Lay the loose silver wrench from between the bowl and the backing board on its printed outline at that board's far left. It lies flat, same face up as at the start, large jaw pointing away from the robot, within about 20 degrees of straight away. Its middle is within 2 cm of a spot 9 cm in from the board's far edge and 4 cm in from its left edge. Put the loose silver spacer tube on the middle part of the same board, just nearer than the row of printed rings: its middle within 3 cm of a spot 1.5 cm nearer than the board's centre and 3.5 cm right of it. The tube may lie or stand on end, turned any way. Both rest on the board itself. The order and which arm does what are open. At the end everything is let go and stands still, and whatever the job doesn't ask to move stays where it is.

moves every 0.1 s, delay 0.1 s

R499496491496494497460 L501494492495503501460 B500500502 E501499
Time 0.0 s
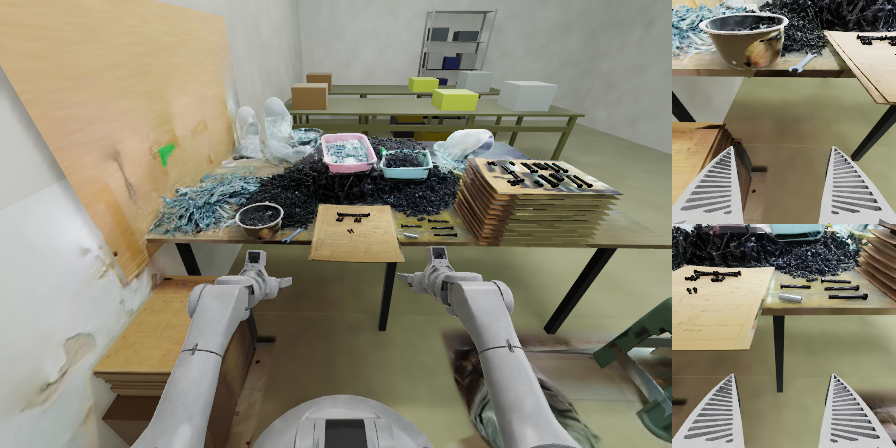C534 R563663411503563578600498498119e551607263 L444666410499564577600501500119e432607264 E500533

R499492481492488495460 L502488484490505503460
R503488478490486493460 L501483482488506504460
R505488478490486492460 L500482482487506504466
R504487478490486492466 L499483484492507504473
R505491488494492495490 L499486492493504502494
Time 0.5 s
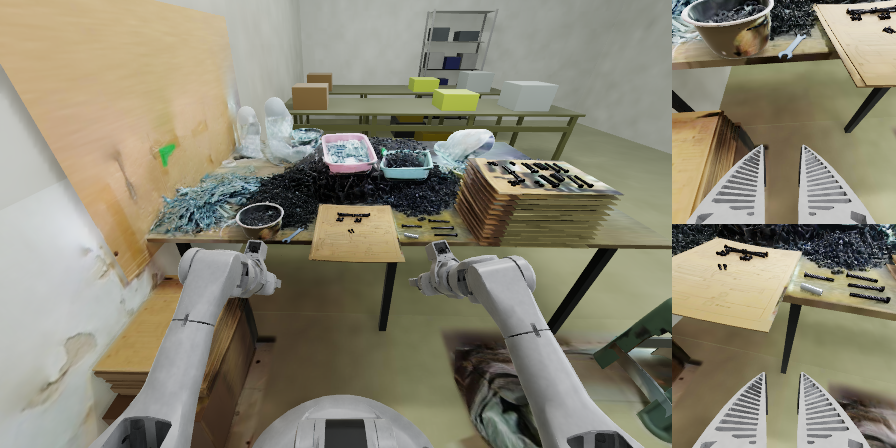C534 R561660400492575566597490523031e565606266 L445660401503576564599506489037e425602272 E500533

R505490489494492495500 L499489487489503503500e426450534
R499490482492487494500 L494486481485504506500e424434548
R506486478490486493500 L490480474481506508500e425418557
R509490488494493494500 L483481474483504507500e436424548
R514488484492492492500e569452528 L476477468480504508500e445420549
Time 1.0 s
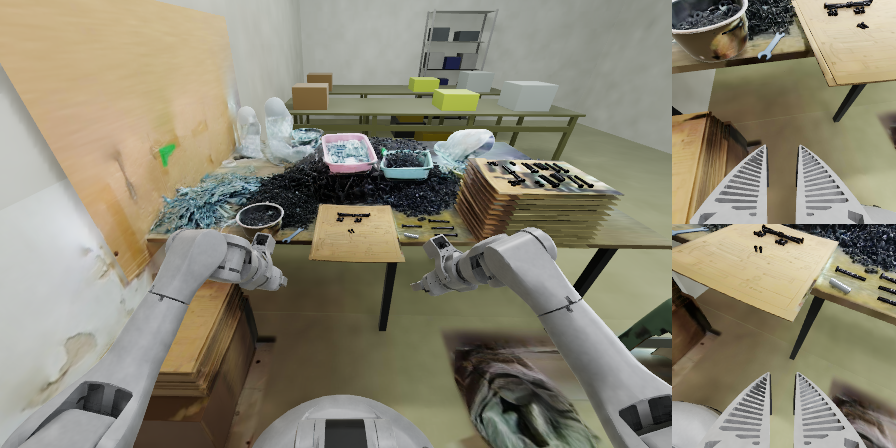C534 R558656393486581556591488540031e585598273 L453657398508581558598504480038e411590281 E500533

R516486478489488490500e568442531 L472474465478505509500e446402553
R520481477489485489500e561436533 L471470463477505510500e451384556
R526474485491486489500e547437530 L465467465477504510500e462377555
R519473491493487491500 L458465467477502511500e476381549
R509474491493487493500 L454461474480501510500e490393541
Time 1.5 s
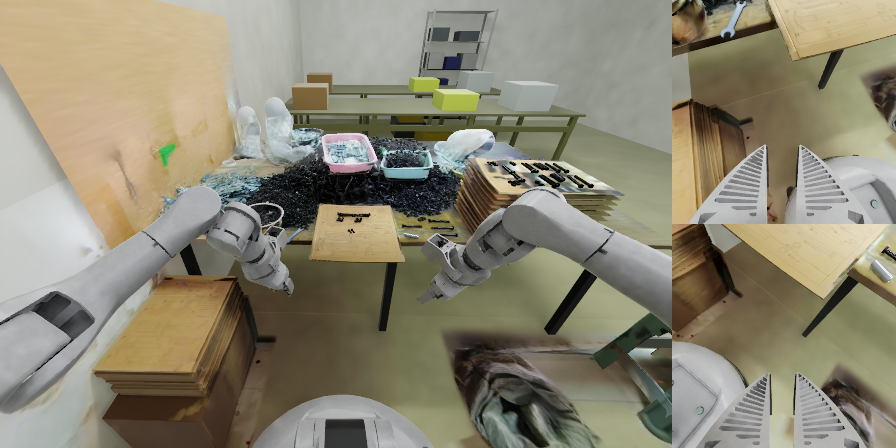C534 R560653377486594532573488567031e608574285 L455653380506596528593505463038e400558300 E500533

R506476488493487493500 L462457485484501508500e503413533
R506473492494487493500 L478457497489502506500e514435526
R504474491493486493500 L494464497491505505500
R502474491493486493500 L502472492490506504500
R500479499497492496500 L502483496494504502500
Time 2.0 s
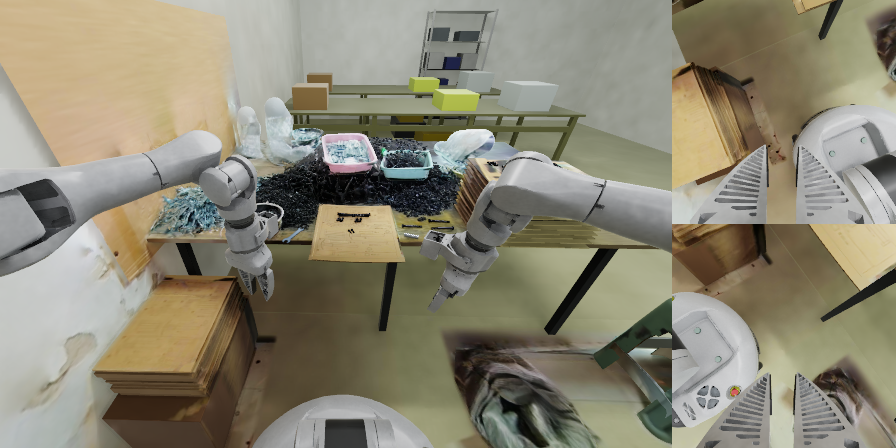C534 R562648366492599513555493583031e612557294 L447642371497600505590505457038e405530312 E500533

R498481501498493497500 L503479502497503501500
R500489490495491496500 L501486492494504502500
R497487492496491497500e499471511 L501481497495504502500
R496488500499494499500e500477508 L502483504498503501500
R497486505500495499500 L502486503499502501500e522475504
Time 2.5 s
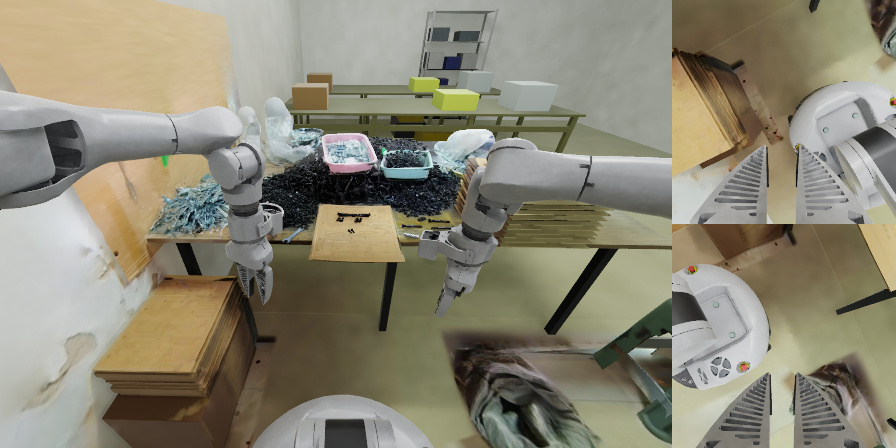C534 R562643362496600506544496590031e611547299 L448636368496600496588502452038e416515318 E500533

R499492498498495498500 L501491498497502502500
R498493498498496498500 L503489502498502501500
R498494499499497498500 L501493499498502501500
R499495498499497499500e498483505 L500494498498502501500
R500496497498497499500e498482505 L499494498498502501500e518487501
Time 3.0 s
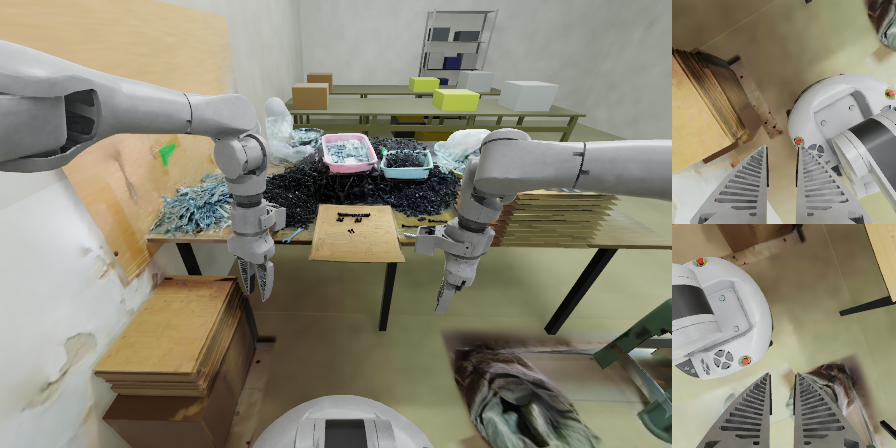C534 R562642358499600500538500592031e610541301 L449634365494599491586500449038e425507319 E500533

R498491505500496499500 L500494499498502501500
R498494501499496499500 L502493502499501501500
R499496499 L500496499
R500497501 L499498500
Re499494502 Le506495500
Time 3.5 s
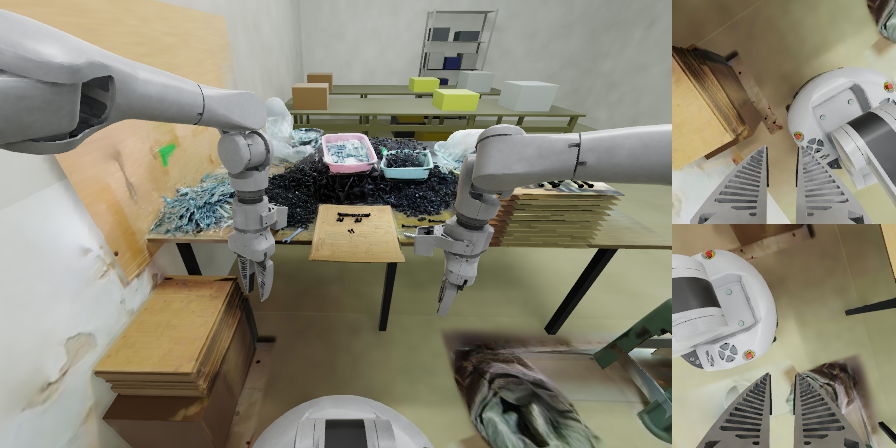C534 R562640358500600499534501594031e609536303 L448633364492599488585500448038e431504319 E500533

Re499494502 Le506495500
R498498504 L502497503
L501499502
hold
hold
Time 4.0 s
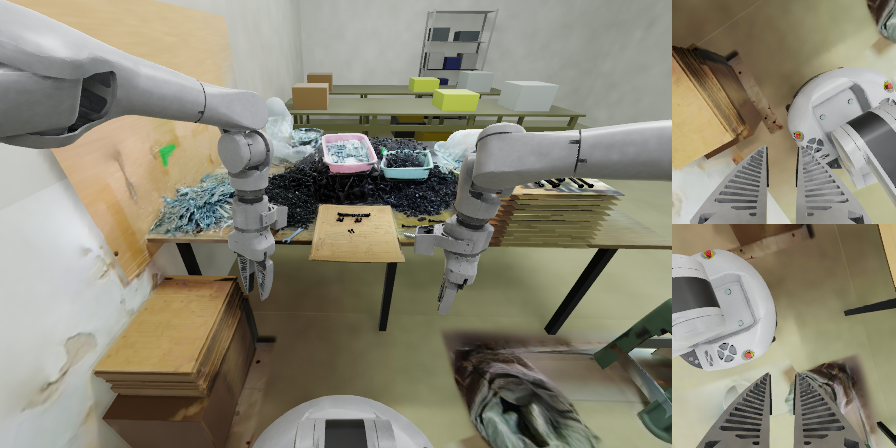C534 R561640359500600500534500594031e609535303 L448632364492599488585500448038e432503319 E500533

hold
hold
B505500500
B510499500
B514499500
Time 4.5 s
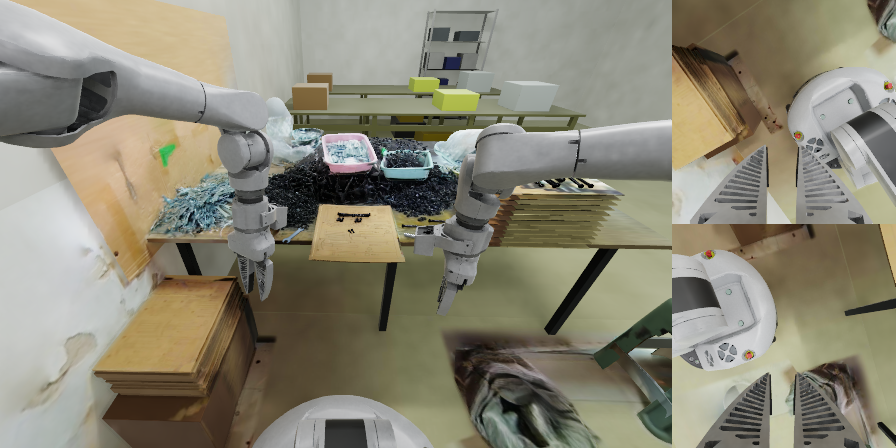C534 R561640359500600499534501594031e609535303 L448632364492599488585500448038e432503320 E500533

B518499500
B520498500
B521498500
B521497500
B522497500
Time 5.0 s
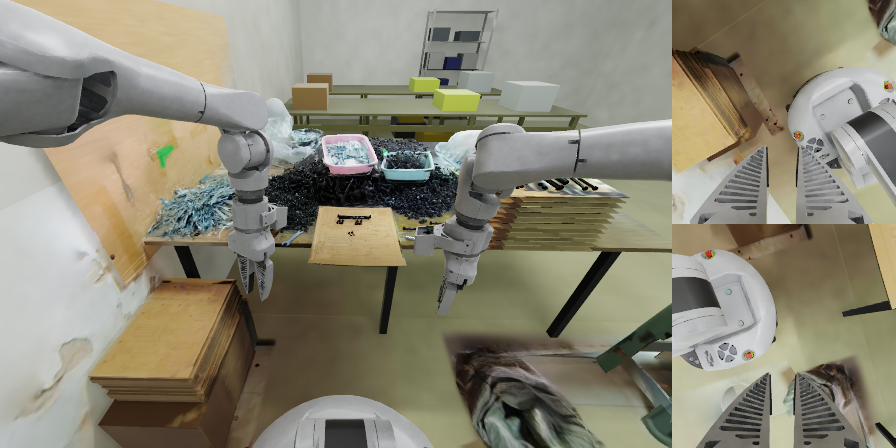C534 R561640359500600499534500594031e609535303 L448632364492599488585500448038e432503319 E500533

B522497500
B522497500
B521497500
B521497500
B521496500
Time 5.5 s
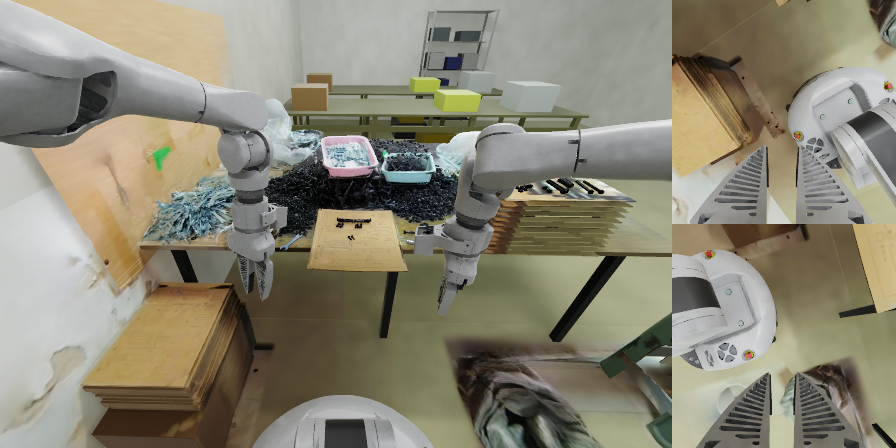C534 R561640359500600499534500594031e609535303 L448632364492599488585500448038e432503319 E500533

B521496500
B521496500
B522497500
B522497500
B522497500
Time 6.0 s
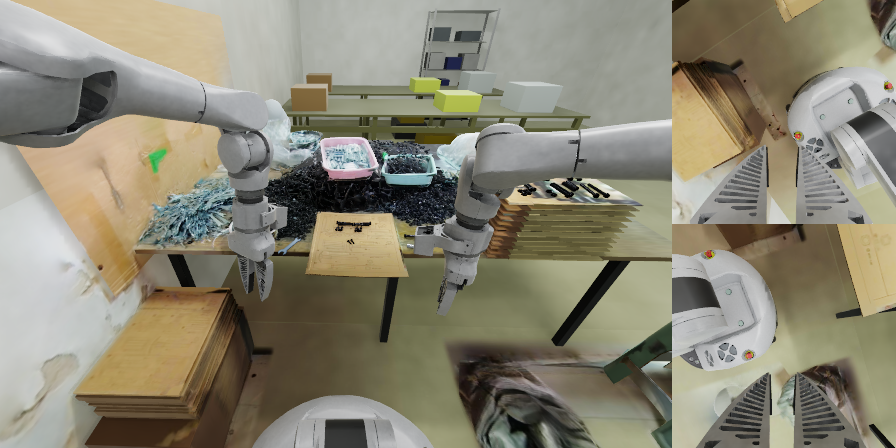C534 R561640359500600499534500594031e609535303 L448632364492599488585500448038e432503319 E500533

B521497500
B521497500
B521497500
B521496500
B521496500
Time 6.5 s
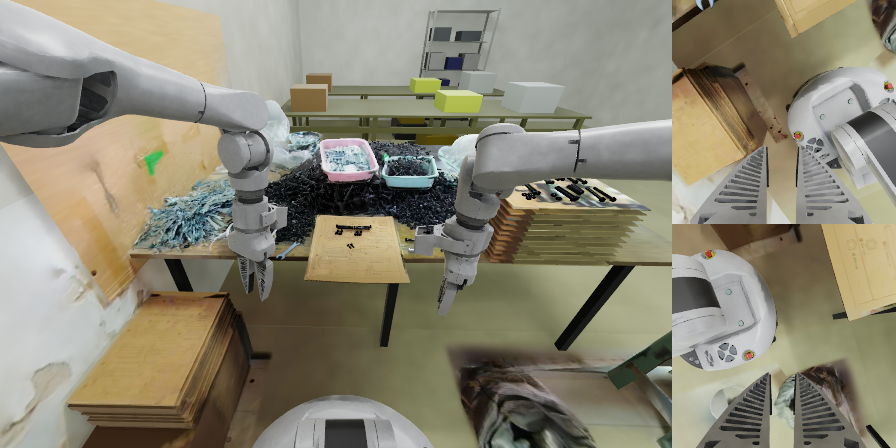C534 R561640359500600499534500594031e609535303 L448632364492599488585500448038e432503319 E500533

B521496500
B521497500
B522497500
B522497500
B522497500
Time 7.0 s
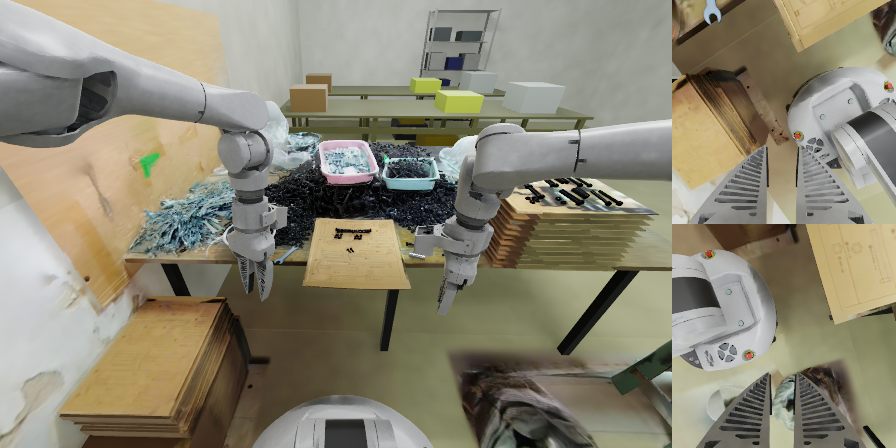C534 R561640359500600499534501594031e609535303 L448632364492599488585500448038e432503319 E500533

B522497500
B521497500
B521496500
B521496500
B521496500
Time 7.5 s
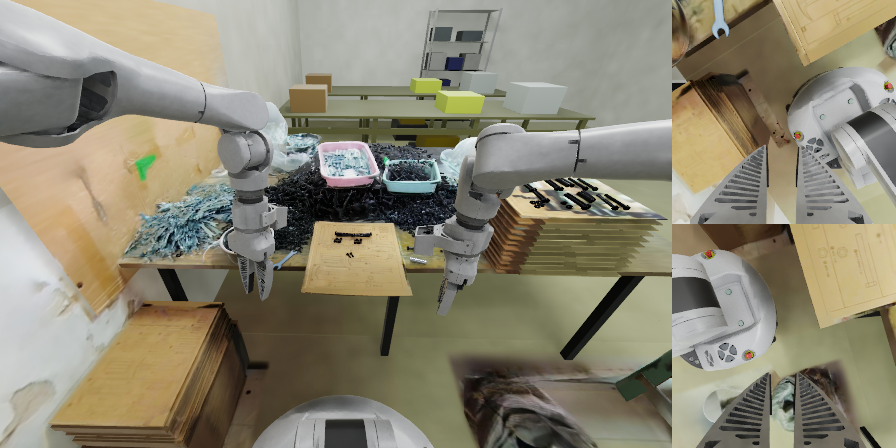C534 R561640359500600499534501594031e609535303 L448632364492599488585500448038e432503319 E500533

B521497500
B521497500
B521497500
B522497500
B522497500
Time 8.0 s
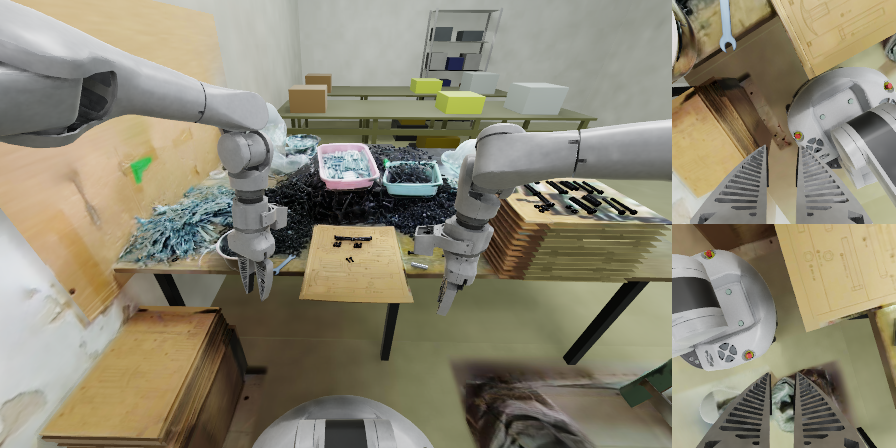C534 R561640359500600499534501594031e609535303 L448632364492599488585500448038e432503319 E500533

B522497500
B522496500
B521496500
B521496500
B521497500
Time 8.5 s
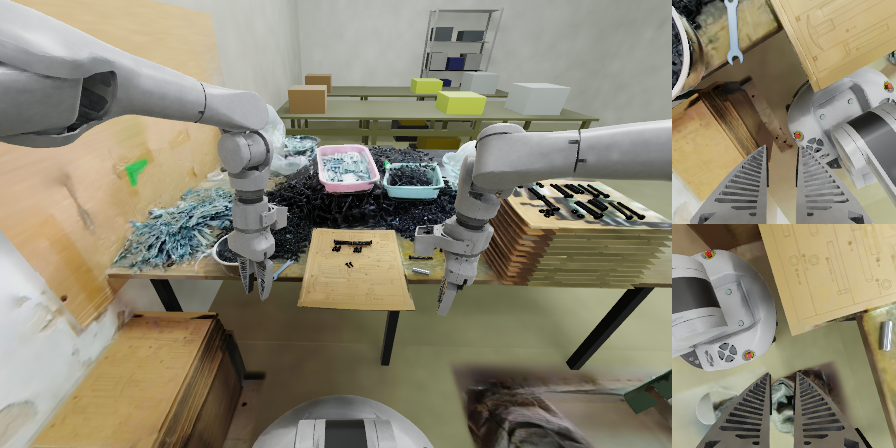C534 R561640359500600499534501594031e609535303 L448632364492599488585500448038e432503319 E500533

B521497500
B521497500
B522497500
B522497500
B522497500
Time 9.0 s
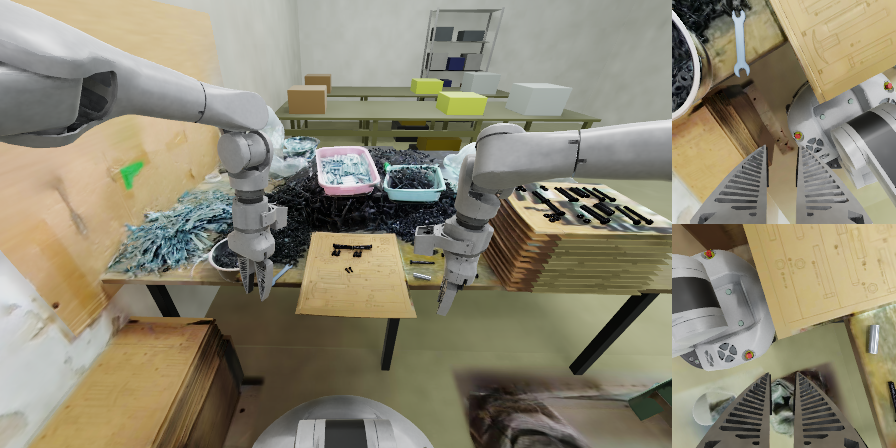C534 R561640359500600499534501594031e609535303 L448632364492599488585500448038e432503319 E500533

B522496500
B521496500
B521496500
B521497500
B521497500
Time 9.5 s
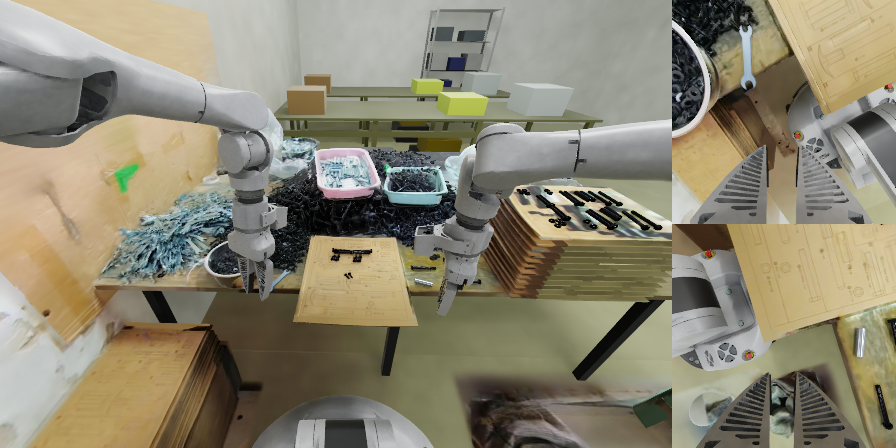C534 R561640359500600499534501594031e609535303 L448632364492599488585500448038e432503319 E500533

B521497500
B521497500
B521497500
B521497500
B522497500
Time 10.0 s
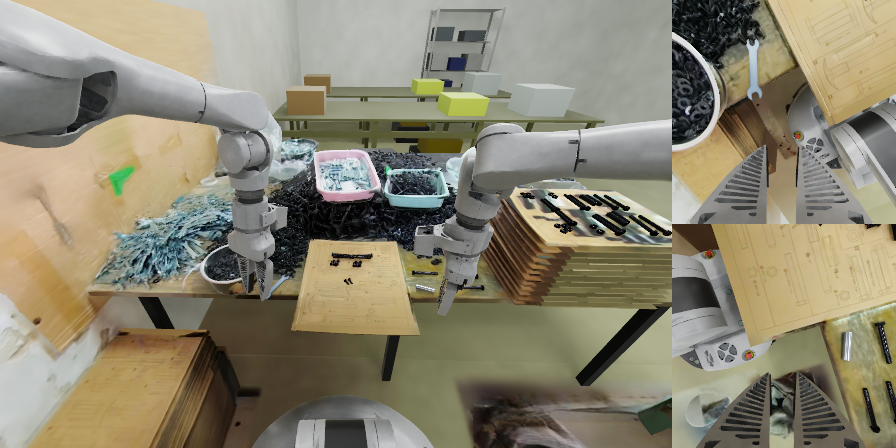C534 R561640359500600499534501594031e609535303 L448632364492599488585500448038e432503319 E500533

B522496500
B522496500
B522496500
B521497500
B521497500
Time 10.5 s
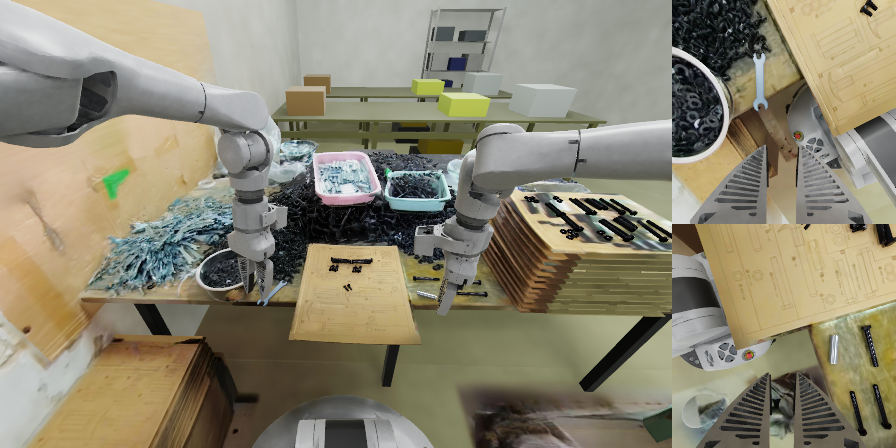C534 R561640359500600499534501594031e609535303 L448632364492599488585500448038e432503319 E500533

B521497500
B521497500
B521497500
B521497500
B521496500
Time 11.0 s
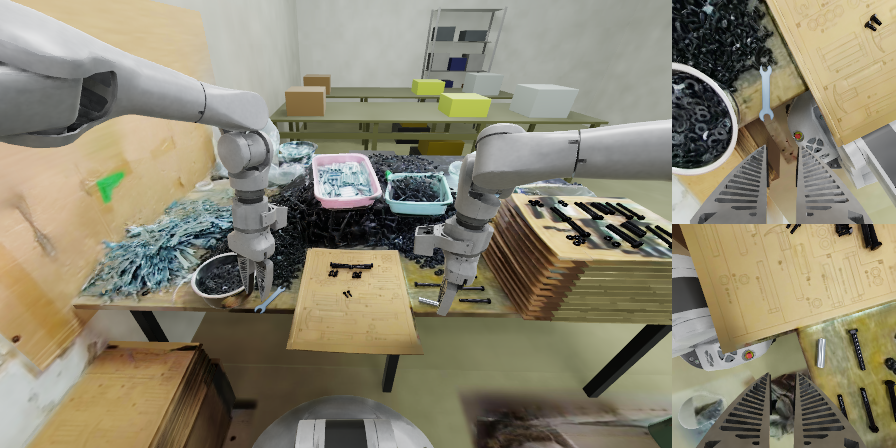C534 R561640359500600499534501594031e609535303 L448632364492599488585500448038e432503319 E500533

B521496500
B521496500
B522497500
B522497500
B522497500
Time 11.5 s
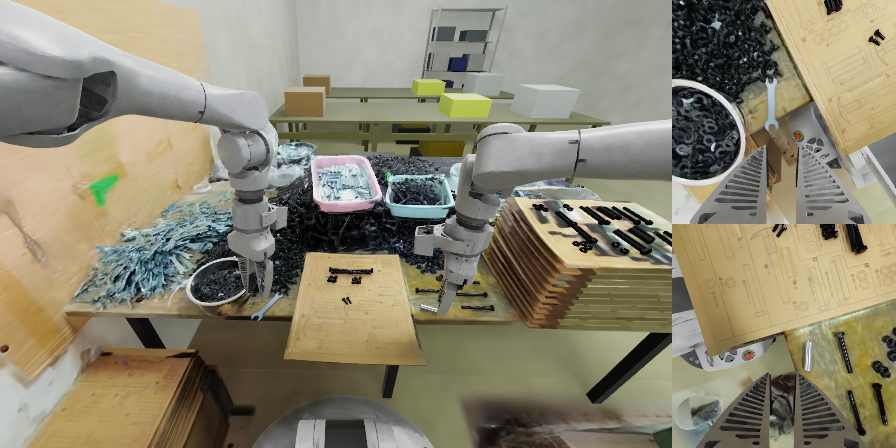C534 R561640359500600499534501594031e609535303 L449632364492599488585500448038e432503319 E500533

B522497500
B521497500
B521497500
B521497500
B521496500
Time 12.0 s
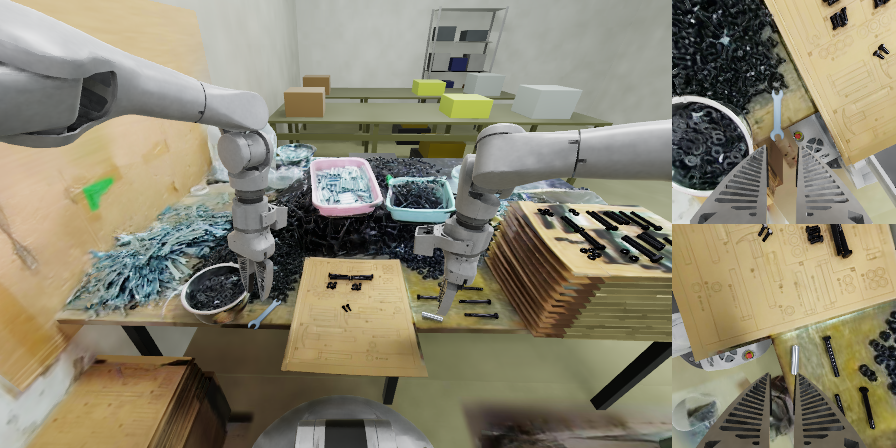C534 R561640359500600499534501594031e609535303 L449632364492599488585500448038e432503319 E500533

B521496500
B521496500
B521497500
B517497500
B512498500
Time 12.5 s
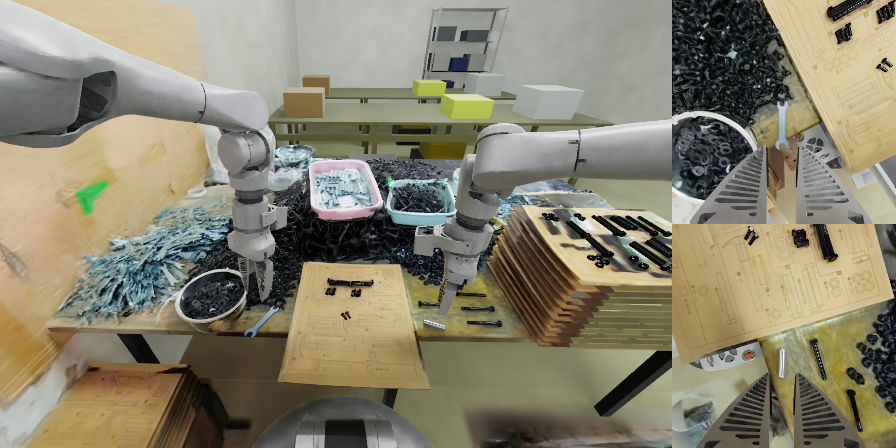C534 R561640359500600499534501594031e609535302 L449632364492599488585500448038e432503319 E500533

B507498500
hold
hold
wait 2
R500508498500501500500 L500513498
R499516496500502499500 L501526496500501500500
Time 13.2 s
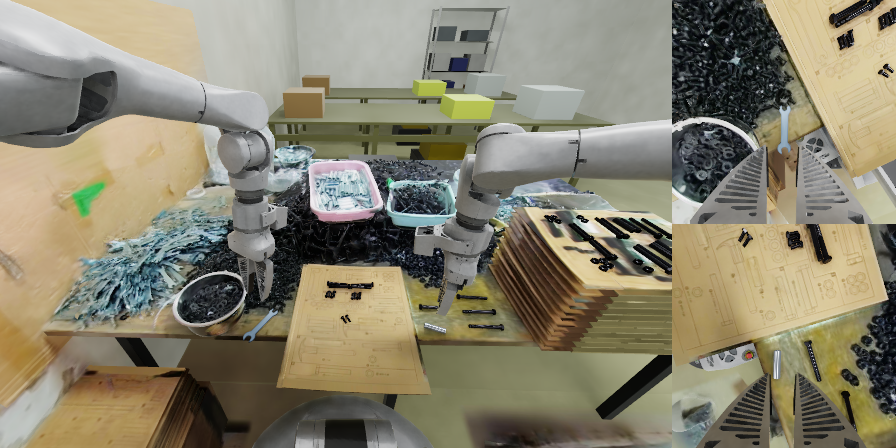C534 R561640359500600500534500594031e609536303 L449633364492599489585501448038e432504320 E500533

R498523492499503499500 L501535492
R498524491 L499536493500502501500e508512505
R499521492499502500500e498505501 L498532494e511509504
R499517494e499500501 L503523499
R499511501 L501519500
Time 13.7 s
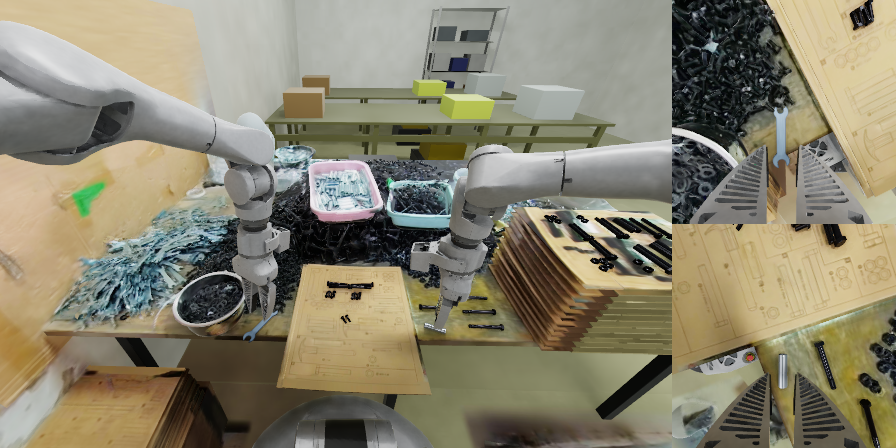C534 R561651356501600500537500593031e608540303 L449649362492599489584501446038e434509322 E500533

R499509501 L499518499
R500510498 L499515499
R500508497 L499510500e511502502
R500508498e498494503 L498508500e512500501
R500508498e498493504 L503504504
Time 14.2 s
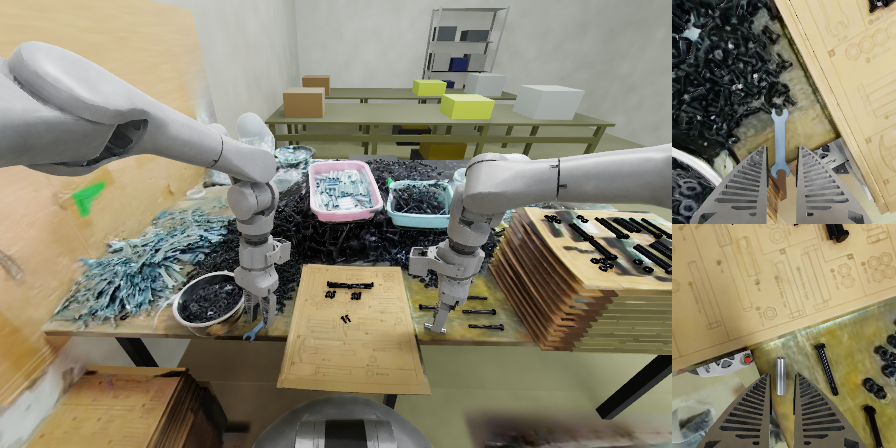C534 R561655355501600498538501593031e608541304 L448655361491599488584501446038e436512323 E500533

R498502506 L502505502
R499503503 L500505501
R500505500 L499506500
R500506498 L499506501
R500505498e498494503 L499504501e508501501
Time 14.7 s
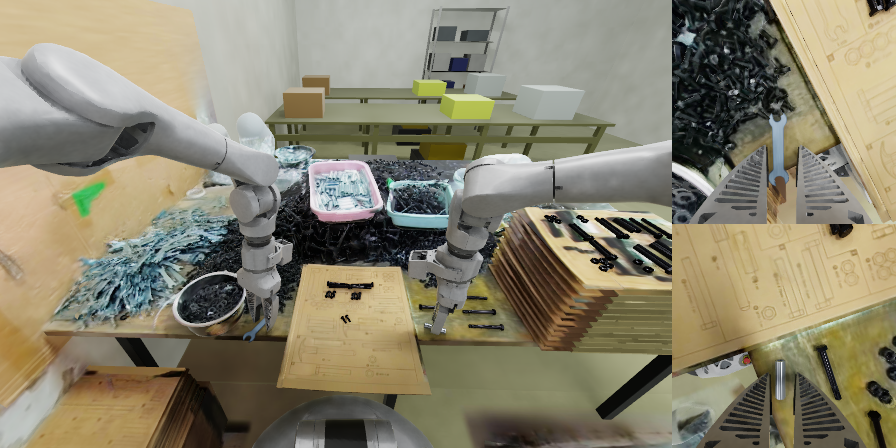C534 R561657356501600499538500593031e607539304 L449657361492599488584500446038e439513323 E500533

R500505498e498492503 L499504501e509500501
R498500504 L499504501
R499501503 L499504501
L498504500
L498504500
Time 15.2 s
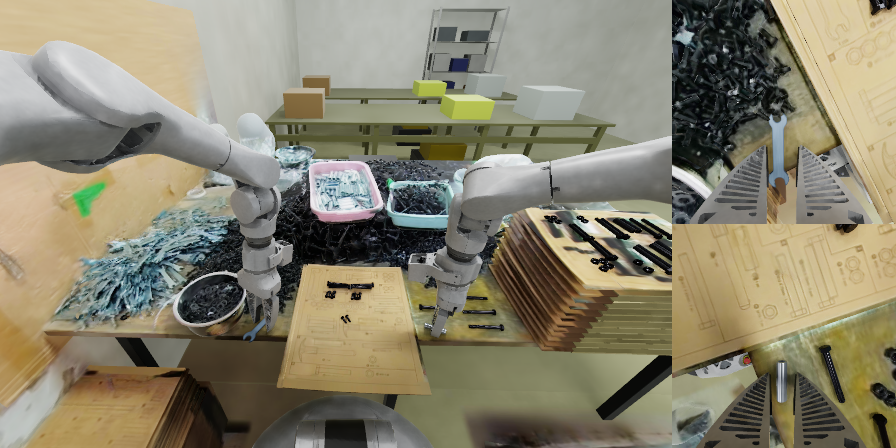C533 R561657357501600500537500593031e607538305 L449657361492599488584501446038e440513323 E500533

L499504501
L499504501
L499504501
L499504501
L499504500
L498504500
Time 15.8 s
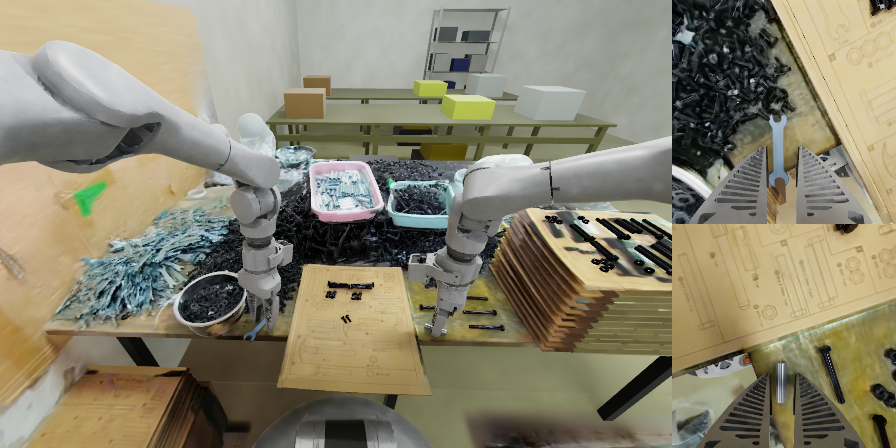C533 R561657357501600500537500593031e607538305 L450657362492599489584500446039e440512323 E500533

L497504500
L496504499 B501499493
L495504498 B501499491
L494504497 B501499489
L493504497 B501499487
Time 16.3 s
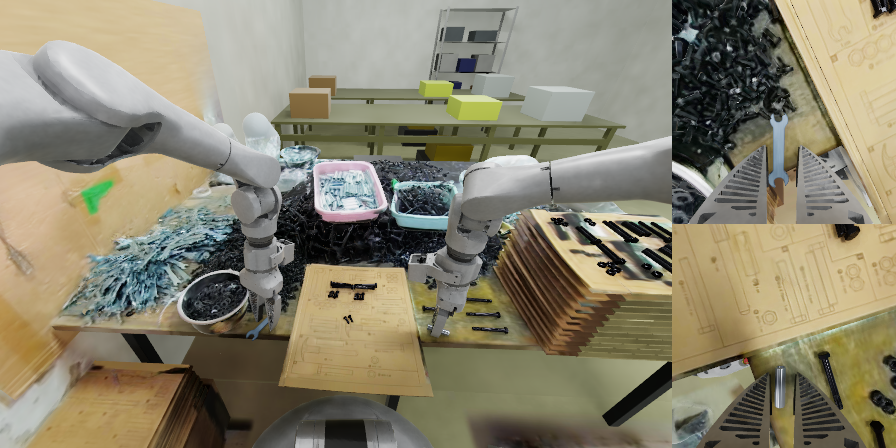C533 R561657357501600500537500593031e607538305 L451657363493599489584500446039e440512323 E500533

L492504496 B501499485
L491504496 B501499482
L490504495 B501499480
L491504495 B501499477
L488505493498501502500 B501499476
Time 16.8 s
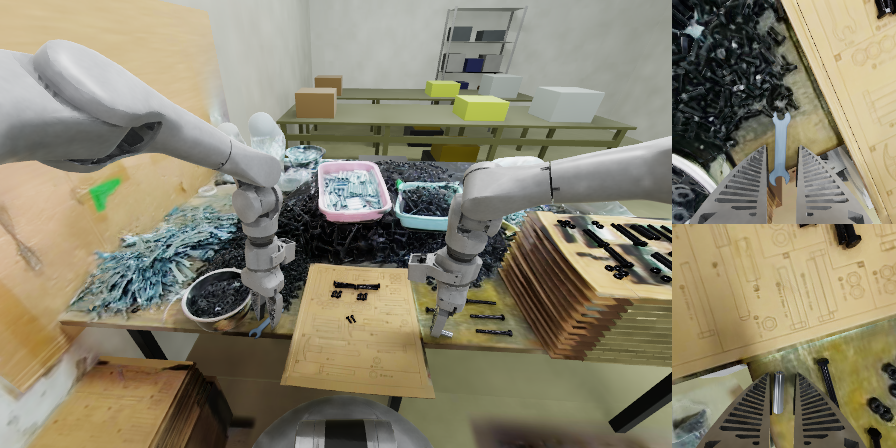C533 R560658357501600500537500593031e607538304 L451657363493599490584500446038e441512323 E500533

L491504494 B501499478
L494504496 B501499483
L498504498 B501499490
L500504499 B501499493
L500504499 B501499491
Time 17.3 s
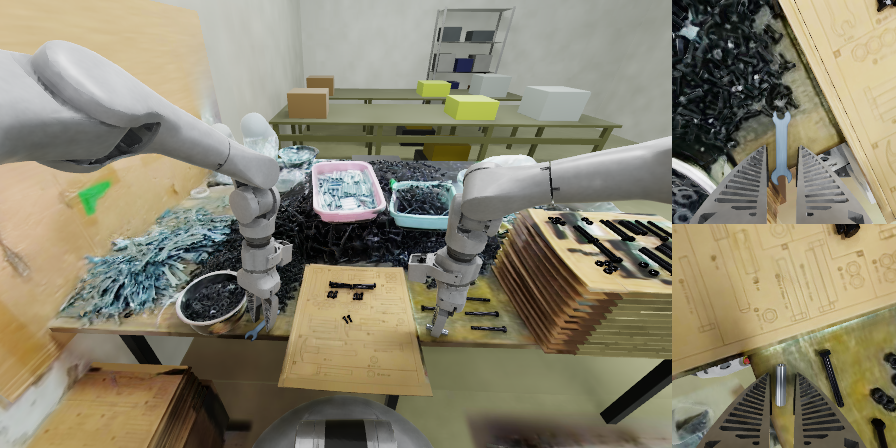C533 R560657357501600500537500593031e607538304 L449657362492599489584500446038e441512323 E500533

L498504498 B501499488
L497504497 B501499486
L497504497 B501499489
L499504498 B501499493
L501504499
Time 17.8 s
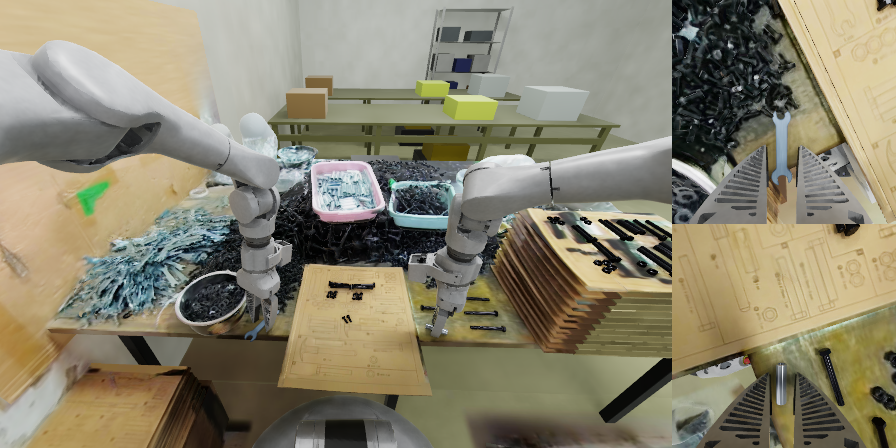C533 R560657357501600500537500593031e607538305 L449657362492599488584501446039e440512323 E500533

L501504499
L501504499 B501499494
L501504499 B501499494
L501504499 B501499494
L501504499 B501499494
L501504499
L501504499
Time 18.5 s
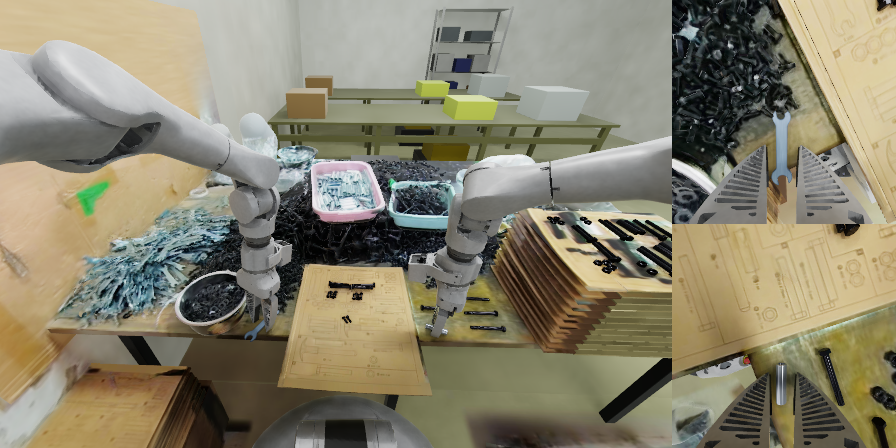C533 R560657357501600500537500593031e607538305 L448657362492599488584501446039e440512323 E500533

L502504500
L502504500
L502504500
L503504500
L503504500
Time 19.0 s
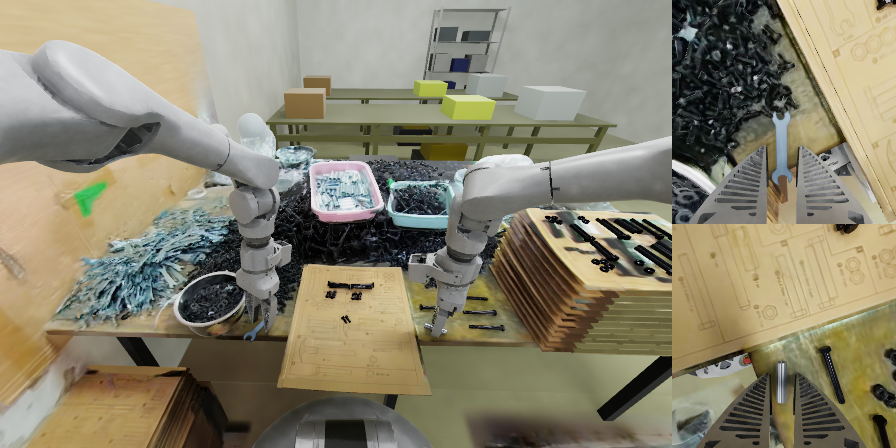C533 R560657357501600500537500593031e607538305 L448657361491599488584501446039e440512323 E500533

L503504501
L503504501
L503504500
L503503500
L503502501
R500501500500501500468 L503502501500500499461
R500501500500501500468 L503502501500500499461
R500500500500500500487 L502501501500500500477
R500500500500500500488 L501501501500500500477
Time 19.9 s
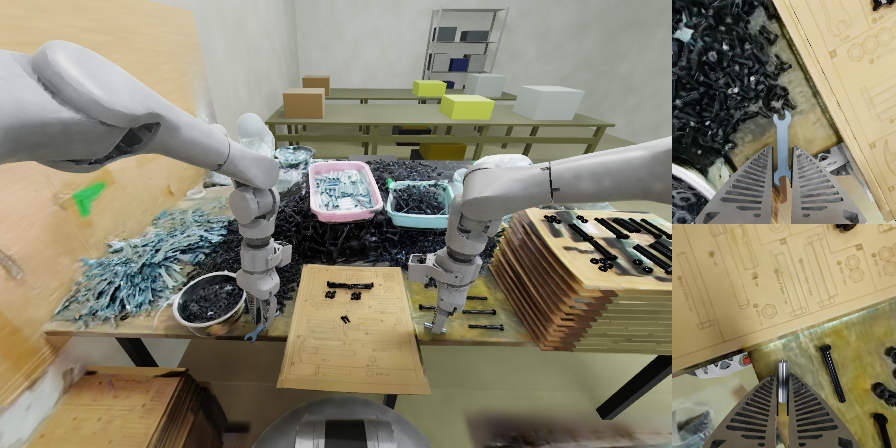C533 R561658357501600500538500593013e607538305 L449657361492599488584500446024e440512323 E500533

R499500500500500500487 L501501501500500500477
R499492500 L501495500
R499483500 L501489500
R498483501e500483502 L500484501500502500490
R498487502e499484503 L500483501500505500490
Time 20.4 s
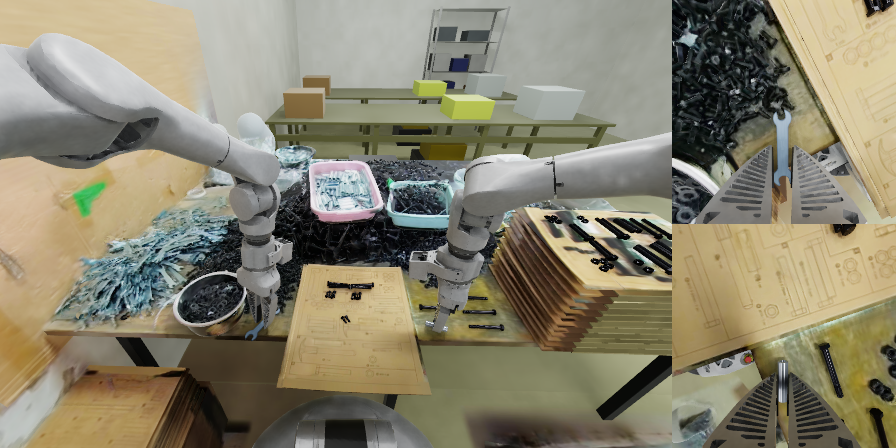C533 R561653355501600499538501592013e607535305 L449653361492599488583500444024e441509322 E500533

R495489506501498500490 L501483503500511500490
R493491505501497500490 L502484504500515500490e509484496
R491493503500497500490 L504486504500518500490e512484496
R490494503500497500490 L507487509501520500490
R489495504500497500490 L509489510500520500490
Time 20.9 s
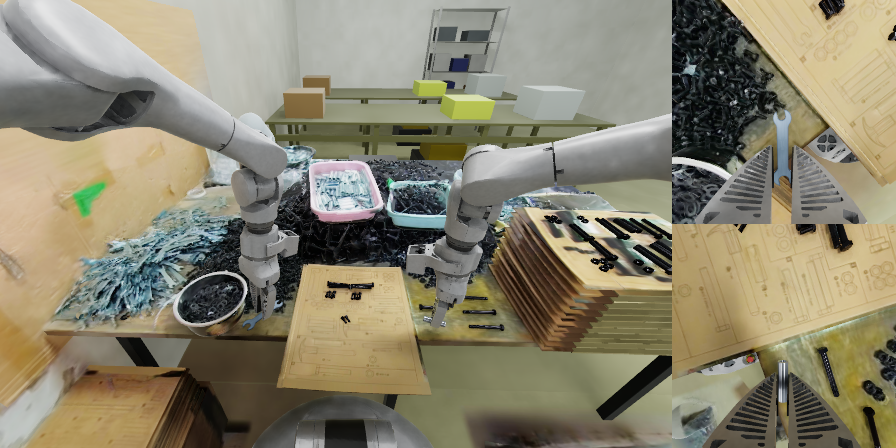C533 R558650356501600499535501594013e605531307 L451647363489599491566500425024e443503320 E500533

R488495505501497500490e492490507 L509491510500520500490
R486495506501497500490e491489508 L510495511500520500490
R484496506501497501490 L510497511500521500490
R484498505501497500490 L511499511500521500490
R483499503500497500490 L512499511500520500490
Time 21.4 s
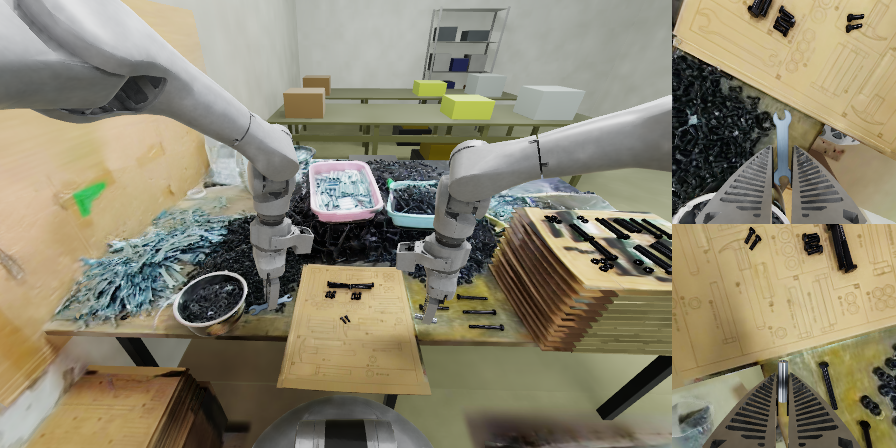C533 R552649358501600500531500595013e601529310 L455644369487599495535500406024e448500319 E500533

R484500502500497500490 L511500512500520500490
R484501501499497500490 L511500512500520500490e502500501
R484501501500497500490e487494509 L511500511500520500490e500500501
R484501502e487493508 L512502509500520500490
R484498505501497500490 L511502509500520500490
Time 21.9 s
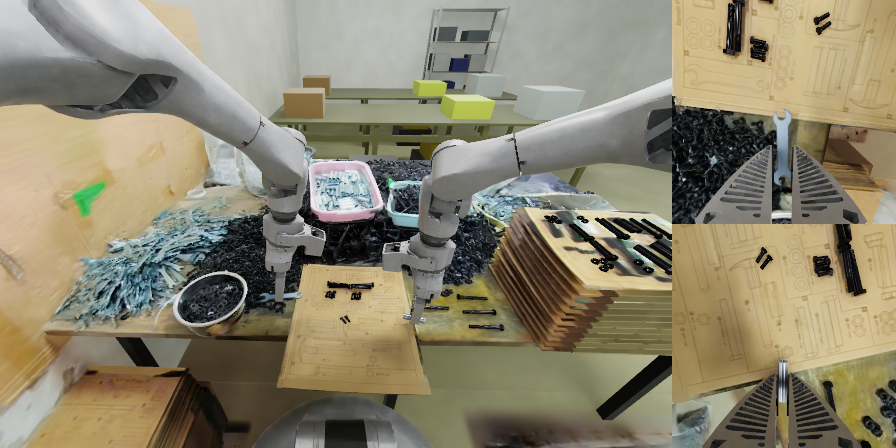C533 R544649358501600499527500596013e596528314 L461644374486599500500500400024e451500319 E500533

R484499505500497500490 L511501510500520500490
R483499503500497501490 L511500511500520500490
R483500503500497501490 L511500511500521500490
R483501502500497500490 L511500512500520500490
R483500503500496500490 L511500512500520500490
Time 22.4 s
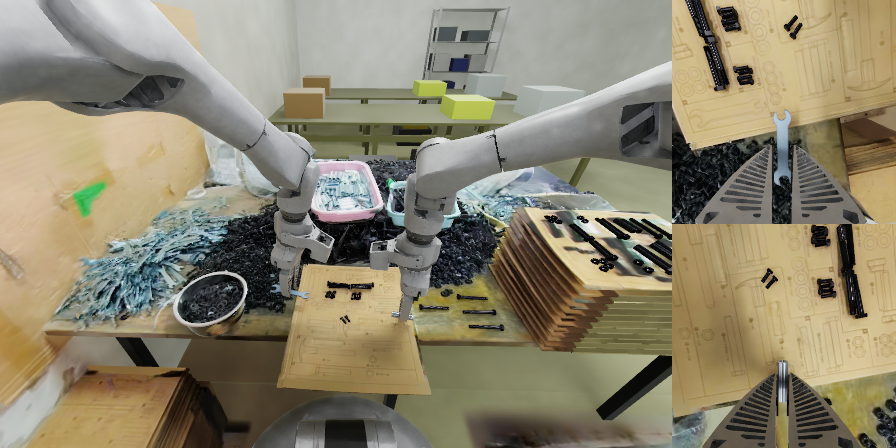C533 R537649360501600499522500597013e591527317 L466644380486599505465500406024e453500319 E500533

R484500502500497500490 L511500512500520500490e497504503
R483501503500497500490 L510501511499520500490e496505503
R483501502500497500490 L510502510499520499490
R484501502500497500490 L510502510500520499490
R484501503500497500490e486496506 L510502511500520500490
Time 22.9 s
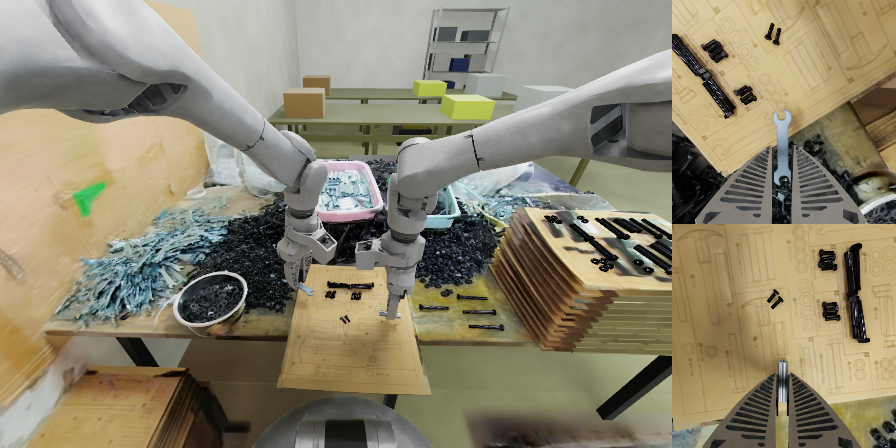C533 R530649360501600499518500598013e585527319 L471644385490599510434500425024e453502320 E500533

R483501503500497500490e486496505 L511502511500520500490
R483500503500497501490 L511504510500520500490
R483500502500497501490 L511505511500520500490
R483501503500497500490 L511505511499520500490
R483502502500497500490 L511506510499520500490
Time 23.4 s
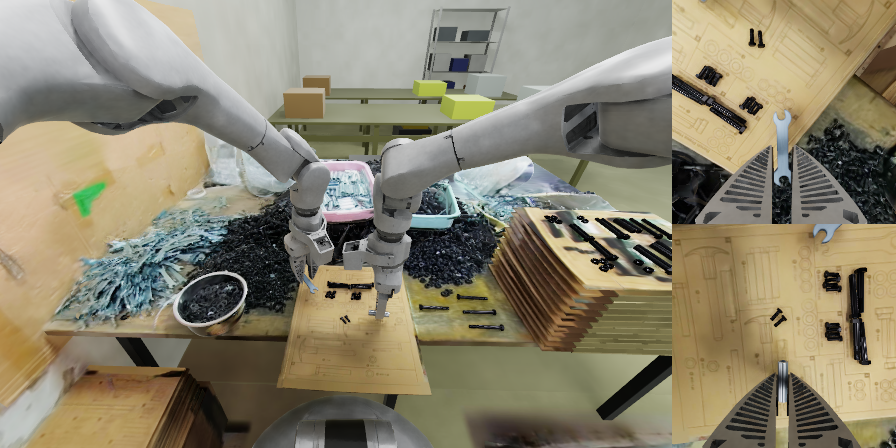C533 R523649361501600499514501599013e579527321 L477645391493599513412500453024e455506321 E500533

R484502502500497500490 L510507509500519500490e501516505
R485502502500497501490 L508507508500518500490e501515504
R489502502 L505506505499512499490
R491502501500498500490 L505505504499511499490
R492502501500497500490 L505505504500512500490
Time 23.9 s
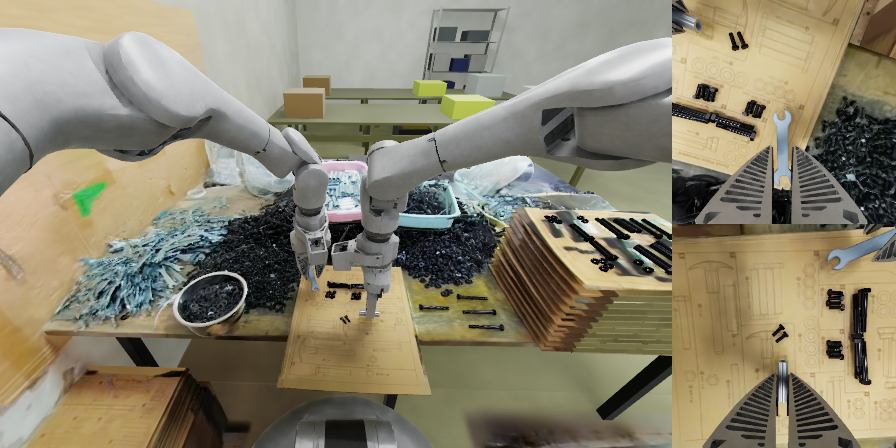C533 R518650362501600499510501599013e574528322 L480647395497599514402500479024e457512322 E500533

R492502501 L504504503500511500490
R494501501 L503503502500508500490
R495502501500499500490 L502504502500509500490
R495502501500498500490 L502504503500512500490
R495502501 L502504502499511500490
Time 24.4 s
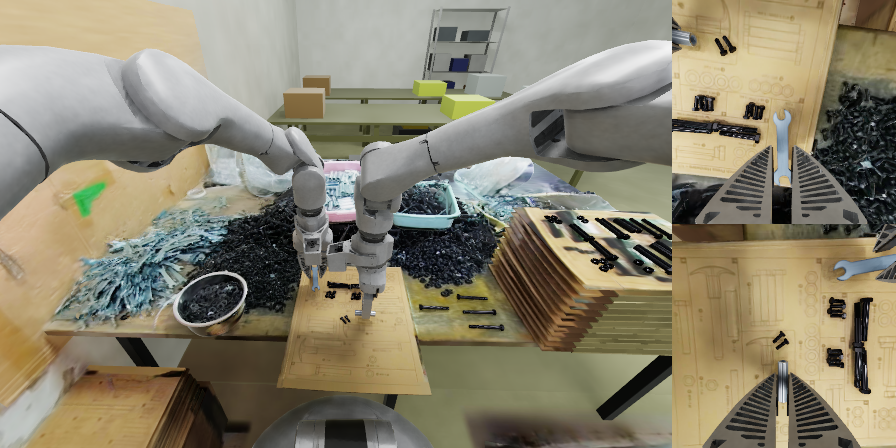C533 R515650363501600499507501600013e572528323 L482648396500599514400501499024e459516322 E500533

R496501500 L502504501499508500490
R497502500500498500490 L502504500500507500490
R498501500 L500503500500504500490
hold
hold
